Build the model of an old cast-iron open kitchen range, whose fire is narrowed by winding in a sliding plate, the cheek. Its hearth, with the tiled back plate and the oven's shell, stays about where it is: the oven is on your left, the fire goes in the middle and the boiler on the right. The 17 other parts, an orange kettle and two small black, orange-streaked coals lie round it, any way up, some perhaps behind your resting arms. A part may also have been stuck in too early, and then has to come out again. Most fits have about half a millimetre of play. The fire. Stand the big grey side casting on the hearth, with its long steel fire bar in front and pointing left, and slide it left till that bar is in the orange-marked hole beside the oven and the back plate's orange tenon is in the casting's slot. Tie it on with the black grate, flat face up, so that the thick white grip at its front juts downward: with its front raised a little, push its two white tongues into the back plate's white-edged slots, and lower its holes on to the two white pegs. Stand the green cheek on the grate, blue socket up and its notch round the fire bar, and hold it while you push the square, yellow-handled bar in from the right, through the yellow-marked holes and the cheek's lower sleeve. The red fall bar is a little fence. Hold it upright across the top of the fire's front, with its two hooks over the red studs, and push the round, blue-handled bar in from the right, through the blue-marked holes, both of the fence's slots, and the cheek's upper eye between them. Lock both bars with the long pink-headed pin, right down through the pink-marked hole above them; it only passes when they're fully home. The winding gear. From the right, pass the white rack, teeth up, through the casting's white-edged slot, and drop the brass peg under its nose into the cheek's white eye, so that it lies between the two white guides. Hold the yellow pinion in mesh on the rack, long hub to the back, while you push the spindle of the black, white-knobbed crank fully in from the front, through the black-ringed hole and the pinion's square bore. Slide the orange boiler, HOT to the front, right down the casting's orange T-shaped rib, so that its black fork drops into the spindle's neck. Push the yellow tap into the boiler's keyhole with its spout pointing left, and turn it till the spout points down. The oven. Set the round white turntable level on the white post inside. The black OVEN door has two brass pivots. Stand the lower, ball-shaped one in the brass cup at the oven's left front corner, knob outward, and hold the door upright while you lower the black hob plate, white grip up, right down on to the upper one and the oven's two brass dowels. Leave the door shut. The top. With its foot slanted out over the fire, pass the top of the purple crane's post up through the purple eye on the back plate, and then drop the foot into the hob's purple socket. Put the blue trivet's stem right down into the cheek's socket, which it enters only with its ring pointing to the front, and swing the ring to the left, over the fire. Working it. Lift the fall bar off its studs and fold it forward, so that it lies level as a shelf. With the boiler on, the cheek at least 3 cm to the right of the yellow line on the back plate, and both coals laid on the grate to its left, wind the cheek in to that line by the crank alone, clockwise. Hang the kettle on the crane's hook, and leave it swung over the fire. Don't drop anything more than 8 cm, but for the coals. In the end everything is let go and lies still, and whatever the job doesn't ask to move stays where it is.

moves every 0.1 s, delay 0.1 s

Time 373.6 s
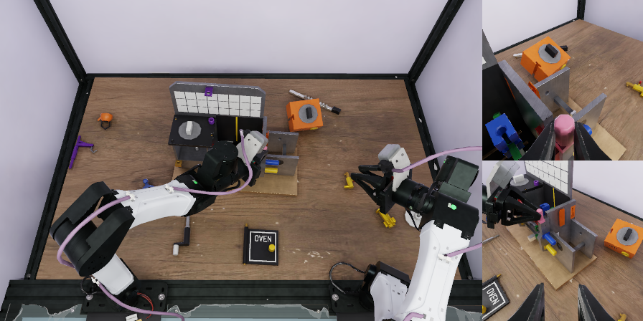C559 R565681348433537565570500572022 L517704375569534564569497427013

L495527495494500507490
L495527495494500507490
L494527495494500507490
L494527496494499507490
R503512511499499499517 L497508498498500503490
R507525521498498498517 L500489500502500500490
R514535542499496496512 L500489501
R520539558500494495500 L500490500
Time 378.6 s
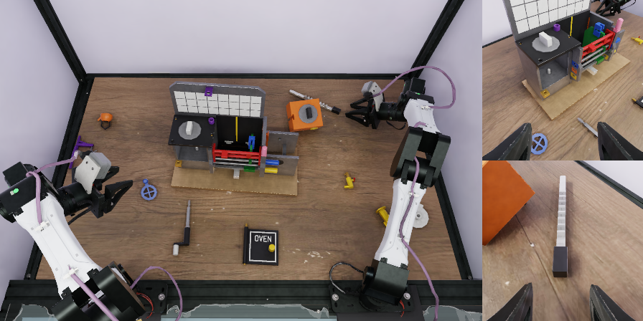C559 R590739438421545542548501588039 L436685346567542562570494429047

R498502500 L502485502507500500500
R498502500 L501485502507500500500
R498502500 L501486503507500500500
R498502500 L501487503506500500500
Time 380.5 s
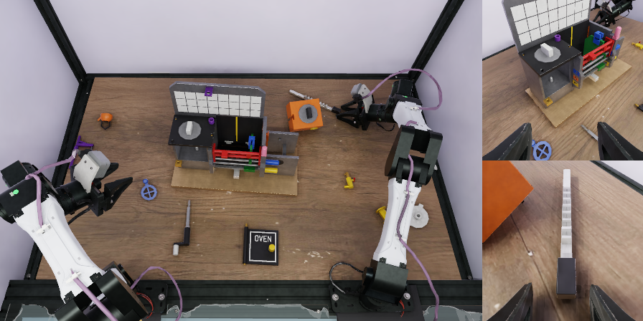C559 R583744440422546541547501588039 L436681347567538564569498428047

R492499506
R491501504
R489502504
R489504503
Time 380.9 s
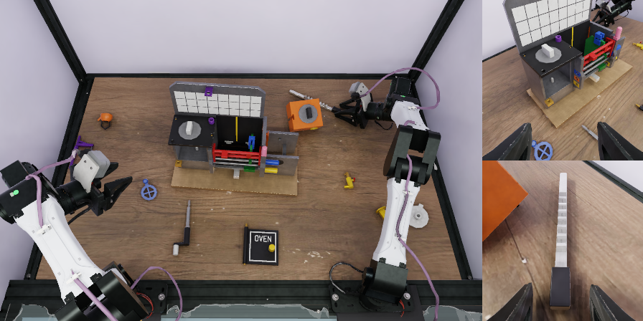C559 R582744441422546543547499588039 L436681347567538564570498428047

R492505502
R494505500
R496505499
R497505499
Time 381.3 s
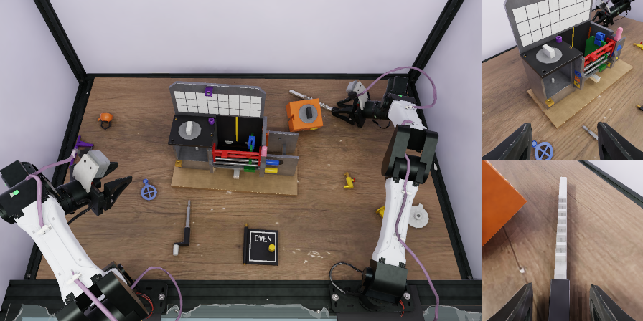C559 R580744443422546543547498588039 L436681347567538564570499428047

R497505498
R497505498
R497505498
R497505498
R497505498
R497505498
R497505498
R497504498
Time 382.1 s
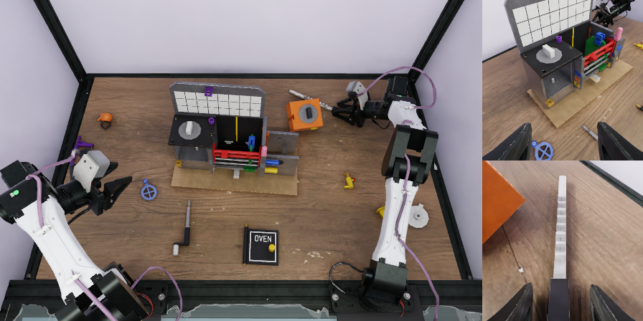C559 R580744442422546543548499588039 L436681347567538564570499428047

R497502499
R498502499
R498502499
R498501499
R498501499
R497501499
R498502499
R498501499
R498501499
R498501499
R498501499
R498501499
R498501499
R498501499
R498501499
hold
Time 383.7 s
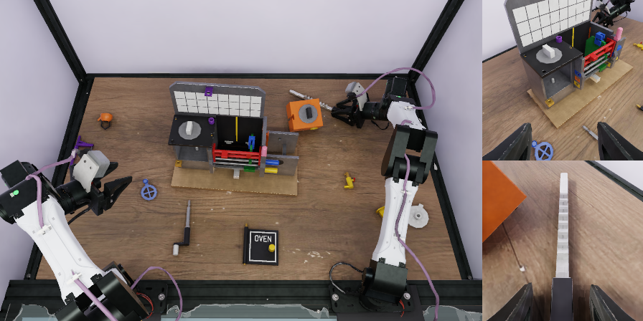C559 R580745442422547543548499588039 L436681347567538564570499428047

hold
hold
R499500500500500500461
R499500499500500500461
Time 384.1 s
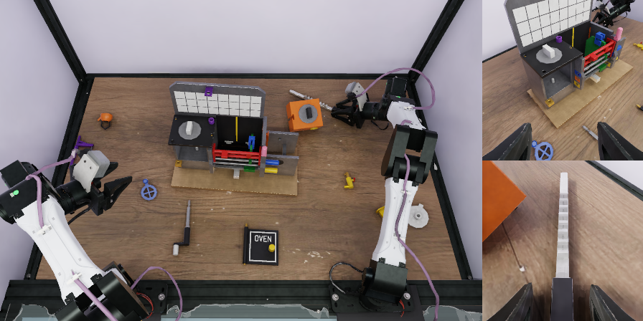C559 R580745442422546543548499588031 L436681347567538564570499428047

R500499500500500500479
R500499500500500500487
R500499499500500499487
R500500499500500499487
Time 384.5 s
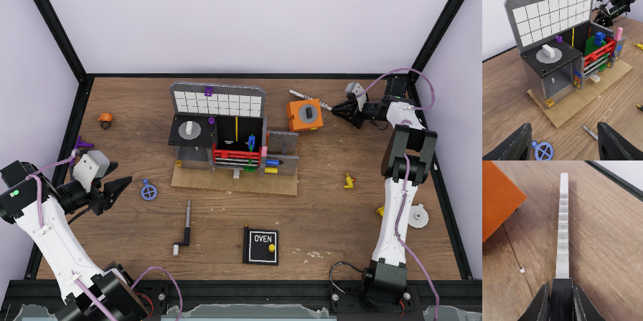C559 R579745442422546543547499588014 L436681347567538564570499428047

R501482502502500499490
R502465504504500498490
R502442502504500498490
R502419501504500498490
R503396499506500498490
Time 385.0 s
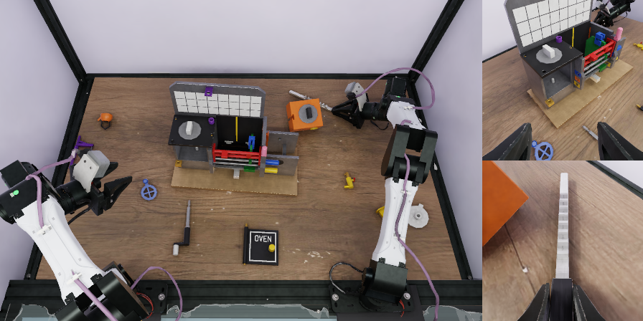C559 R579744442422547542548501588014 L436681347567538564570499428047

R504379497509499498490
R502400477505497499490
R501431457500495500490
R499456435496493500490
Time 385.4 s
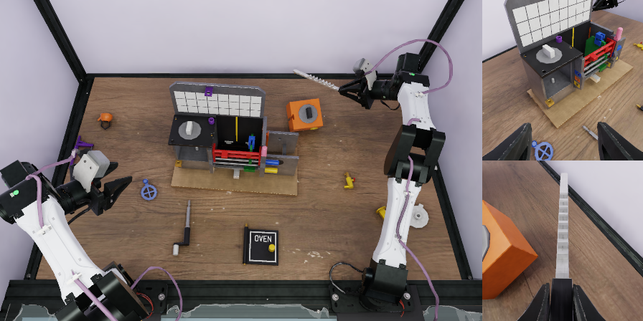C559 R579719441423547543547496588014 L436681347567538564570499428047

R498466426496492500490
R502463422500491498490
R504454421503491496490
R503452420505490496490
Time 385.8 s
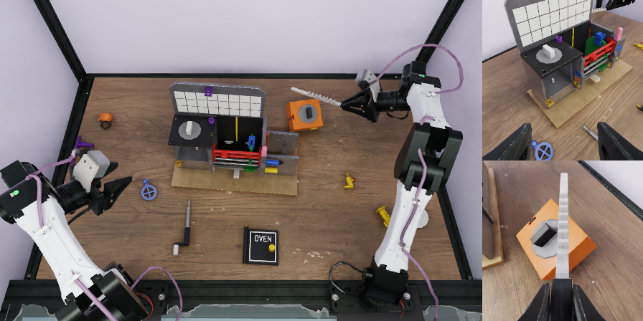C559 R577713420421551532541505591014 L436681347567538564570499428047

R501456417505489496490
R497485422503485498490
R495512427501482500490
R491542439501479502490
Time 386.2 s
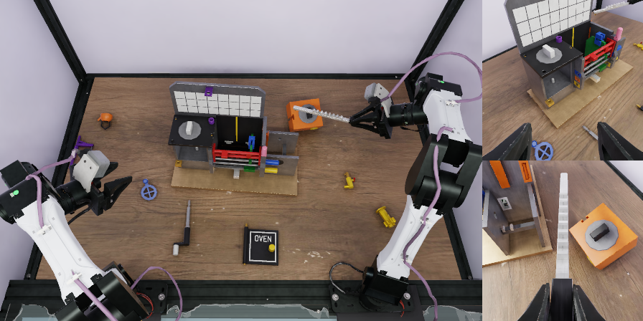C559 R576705397420554526531501595014 L436681347567538564570499428047

R488560447501477504490
R481550467503482505490
R474540484503487506490
R474518496505493504490
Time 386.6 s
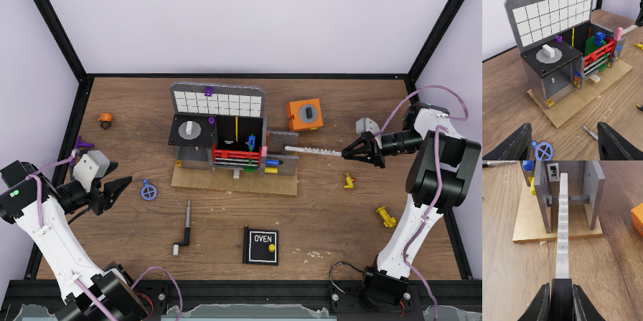C559 R572722382415552508513506599014 L436681347567538564570499428047

R474501503508496503490
R483497505506499502490
R491495505503502503490
R497491505502502502490
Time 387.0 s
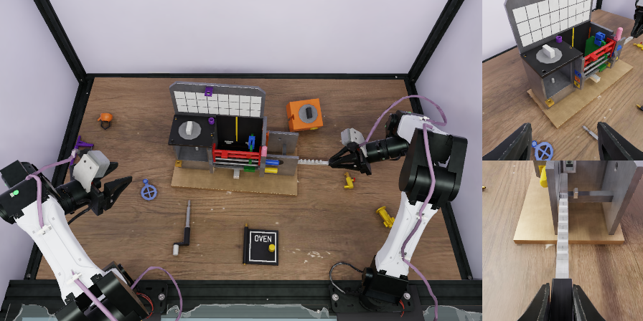C559 R565728381414551504506503600014 L436681347567538564570499428047

R498490503502502502490
R499490502
R499490502
R499489501
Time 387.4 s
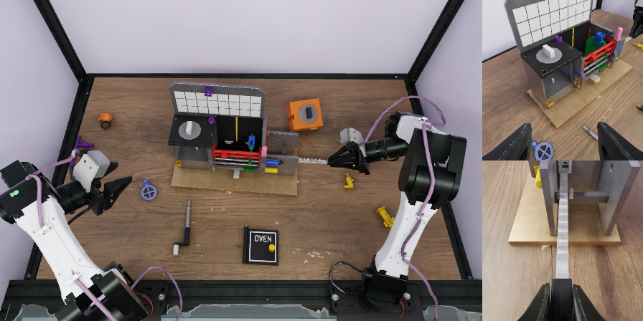C559 R565729382414551505507502600014 L436681347567538564570499428047

R499488500
R498488499
R498488499
R498488499
R498488498
R498488498
R498488498
R498489498
R498489498
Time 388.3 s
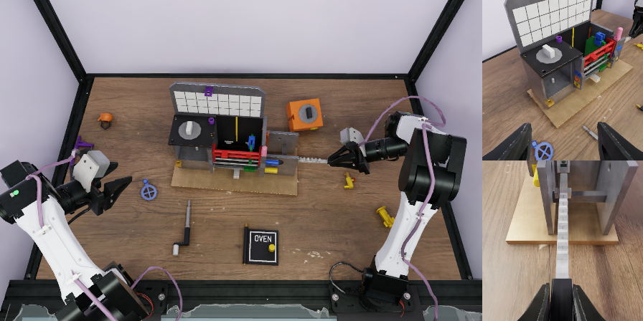C559 R565729383414551506507501600014 L436681347567538564570499428047

R498489498
R498491498
R498492498
R498492498
R498492498
R498493498
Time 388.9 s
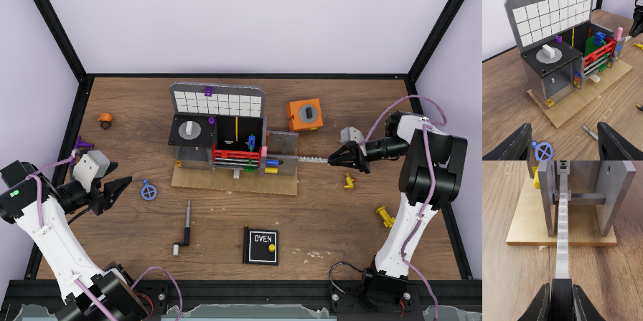C559 R565728383414551506507500600014 L436681347567538564570499428047

R499494499
R499496500
R499497501
R499497501
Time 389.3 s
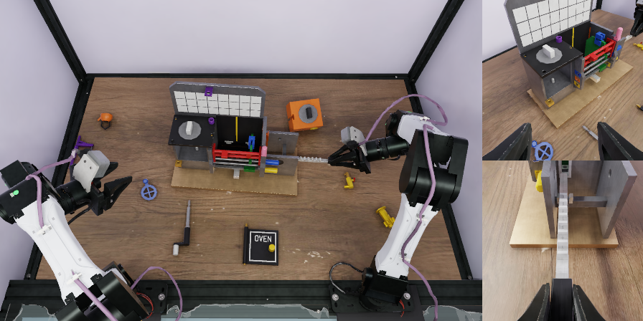C559 R565727382414551506507501600014 L436681347567538564570499428047

R499497501
R496498502
R494499502
R491500502
R490500503
R490501504502500502490
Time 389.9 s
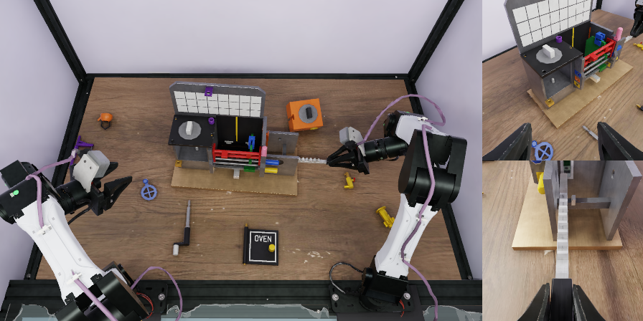C559 R563727381414551505507503600014 L436681347567538564570499428047

R491501506503500502490
R492501506503501502490
R491502506503501502490
R494501506503501502490
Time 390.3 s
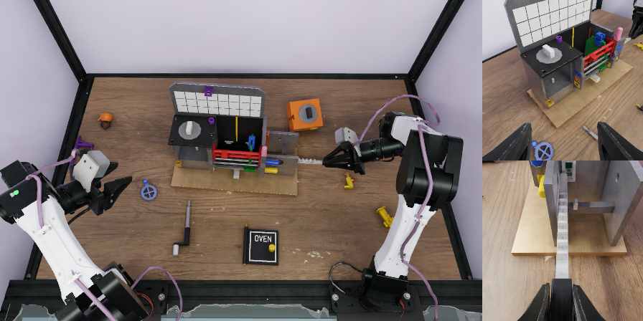C559 R561728381414550504507504600014 L436681347567538564570499428047

R496499506504501502490
R498498506504501502490
R499498505503501502490
R499498505503500501490
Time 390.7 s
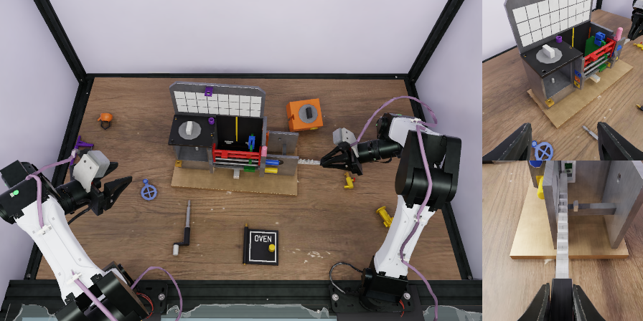C559 R559728381414550504507504600014 L436681347567538564570499428047

R499498505503500501490
R499498505503500501490
R499498505503500501490
R499498505503500501490
R499498505503500501490
R500498505503500501490
R500499505503500501490
R500499504
R500499504
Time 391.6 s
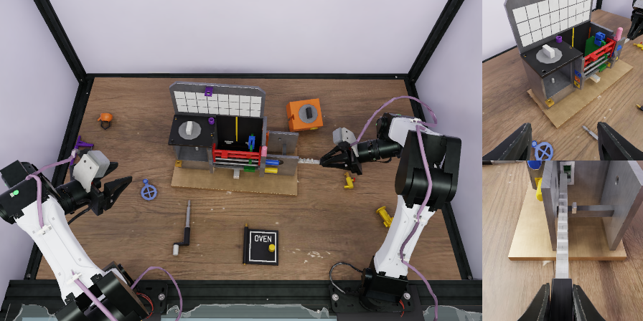C559 R559728382413549505507503600014 L436681347567538564570499428047

R500499503
R500499503
R500500503
R500500503
R501499503
R500500502
R500500502
R500500502
R500499502
R500500502
R500500502
R500500502
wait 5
R500499501
R499499500500501500490
hold
hold
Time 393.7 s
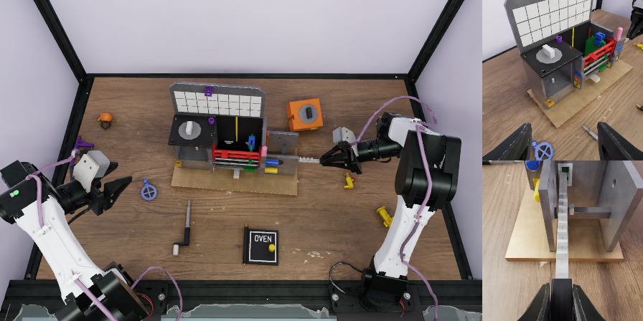C559 R559728382413549506507501600014 L436681347567538564570499428047

hold
R499499498
R499499498
R499500497
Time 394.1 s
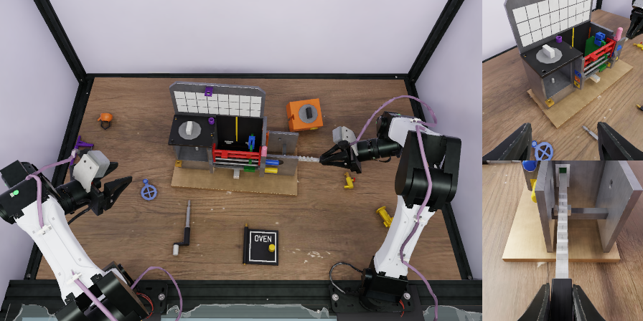C559 R559727383413549507508500600014 L436681347567538564570499428047

R499501497
R500502497
R500502497
R500502497
R500502497
R499502497
R500501497
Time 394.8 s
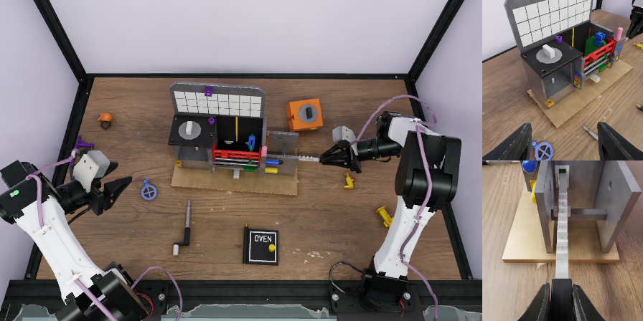C559 R559727383413549507508500600014 L436681347567538564570499428047

R500501498
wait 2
R497500499
R494500499
R492499499
